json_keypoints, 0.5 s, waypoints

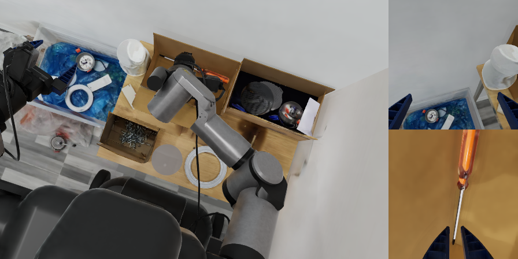R 456 25 95, 43 4 -90, -90 -9 -43, 14. L 341 328 257, 79 -20 -58, -25 -97 0, 102. Camera 215 -76 1199, 7 1 -100, 33 -94 1
{"right": {"points": [404.8, 20.0, 203.0, 471.5, 26.7, 102.1, 441.4, 23.7, 87.5]}, "left": {"points": [246.8, 352.2, 327.0, 326.2, 269.3, 256.6, 356.4, 387.7, 257.2]}}

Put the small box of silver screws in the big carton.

{"right": {"points": [405.9, -24.2, 273.7, 476.9, -11.2, 176.4, 448.5, -17.7, 160.4]}}
